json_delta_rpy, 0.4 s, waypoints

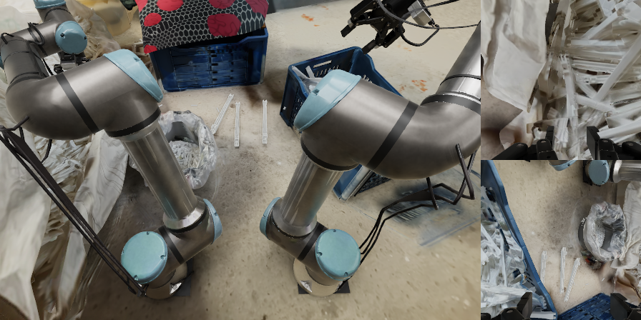R 490 -302 457, 0 58 -82, 0 82 58, 88. L 609 557 195, -4 12 -99, -25 96 12, 41. Camera -172 16 934, 53 -2 -85, -2 -100 1

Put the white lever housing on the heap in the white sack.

{"right": {"position": {"x": 0.0, "y": -0.2, "z": -0.1}}, "left": {"position": {"x": -38.4, "y": -78.9, "z": 61.0}, "rotation": {"roll": -1.7, "pitch": -0.3, "yaw": -8.3}}}
